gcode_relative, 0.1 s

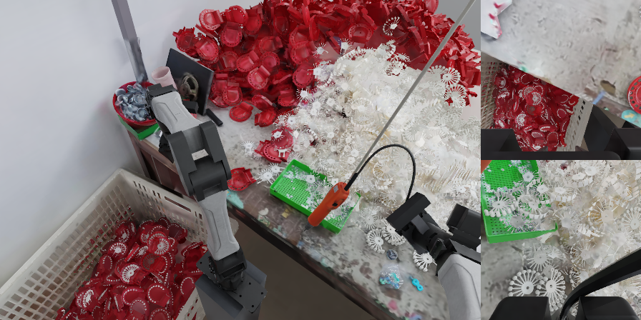R 355 -110 563, 54 55 -64, 84 -27 48, 4. L 146 527 557, 22 9 -97, 43 -90 1, 33. Camera -202 7 1302, 49 39 -78, 62 -78 0

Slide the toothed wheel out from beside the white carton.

T1 G91 G1 X-0.6 Y0.3 Z-5.7 A1.1 B0.9 C0.1 S0.0
T2 G91 G1 X0.0 Y0.0 Z0.0 A0.0 B0.0 C0.0 S34.2
